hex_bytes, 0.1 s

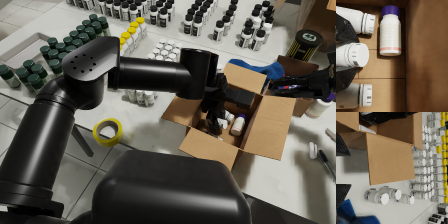R 383 583 522, -72 58 40, 49 1 87, 43. L 188 688 435, 29 96 -3, -49 12 -87, 38. Camera 726, 0 81 58, 100 0 0

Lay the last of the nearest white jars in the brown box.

8008008008008008009518077FC80A800800800A6F
